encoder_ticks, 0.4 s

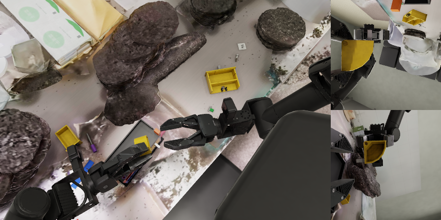R joints -9 -49 79 -86 -43 -57 7, 294 -47 214, 56 82 9, 81 -53 -25, 49. L joints -65 47 -101 -80 125 59 -48, 288 31 274, -24 -97 0, 23 -6 97, 52. Camera 178 68 946, 22 -23 -95, -72 -69 0
1946,1491,2950,1068,1554,1398,2132,49,1311,2581,895,1142,3465,2722,1497,52

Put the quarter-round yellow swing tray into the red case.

1946,1491,2950,1068,1554,1398,2132,50,1323,2521,894,1211,3449,2743,1437,10
